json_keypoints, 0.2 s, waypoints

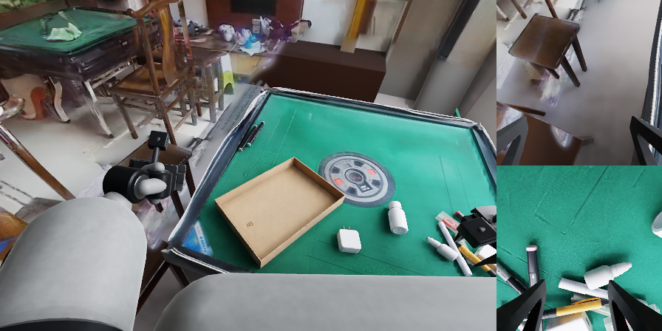R 303 -405 99, -4 21 -98, 97 24 2, 53. L 519 311 104, 74 14 -66, 1 -98 -20, 89. Base. Camera 59 57 605, 70 2 -72, 2 -100 -1
{"right": {"points": [307.8, -430.6, 215.7, 268.1, -413.8, 97.9, 338.7, -396.6, 99.1]}, "left": {"points": [429.8, 294.4, 182.6, 519.4, 257.6, 93.1, 518.2, 364.8, 114.7]}, "base": [0.0, 0.0, 0.000]}

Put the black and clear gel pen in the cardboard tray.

{"right": {"points": [291.8, -439.6, 211.7, 252.8, -424.2, 94.6, 313.9, -400.3, 95.8]}, "left": {"points": [429.0, 295.4, 183.2, 518.9, 257.5, 94.5, 518.3, 364.7, 115.3]}}
